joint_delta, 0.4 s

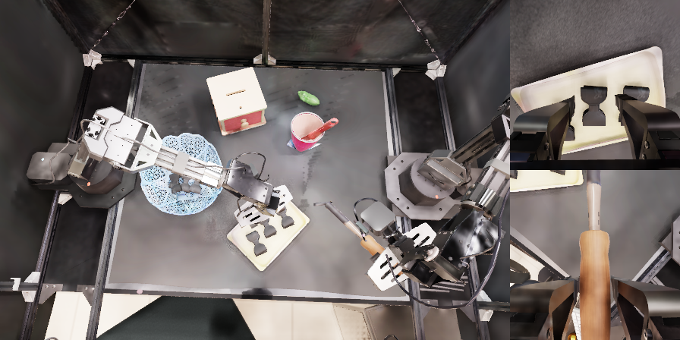R joints 53 -6 9 -8 93 103, -227 -265 232, 15 5 -99, 65 -76 6, 29. L joints -13 34 -10 0 65 -137, -111 -9 45, 0 -1 -100, 51 -86 0, 46. Camera -298 9 964, 33 1 -94, 4 -100 0

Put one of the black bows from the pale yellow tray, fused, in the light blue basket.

R500500500500500500471 L501515513496475501501
